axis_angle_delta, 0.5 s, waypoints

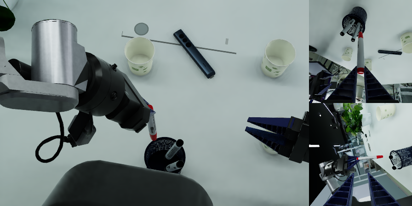R 365 -188 265, 24 96 -13, -24 -7 -97, 31. L 360 10 268, 14 -41 -90, 74 65 -18, 16. Camera 52 -55 1140, 35 6 -94, 17 -99 0

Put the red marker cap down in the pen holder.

right position: 0.0 0.0 0.0; gripper: 3.1
left position: -1.7 -0.9 -8.5; rotation: 0.32 0.94 -0.14 0.5; gripper: 0.0
